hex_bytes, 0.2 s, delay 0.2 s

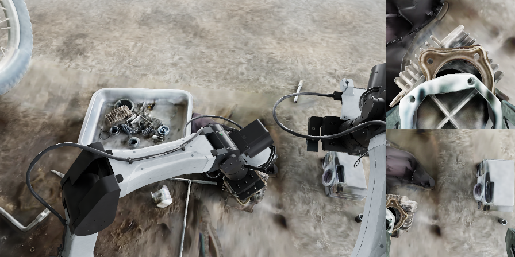R 298 526 342, 4 90 44, 99 1 -12, 98. L 131 706 345, 34 92 18, 49 -1 -87, 84. Camera 830, 0 81 58, 100 0 0

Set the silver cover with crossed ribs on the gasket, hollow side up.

8008008008008008000007E180582B80B7FB80A355
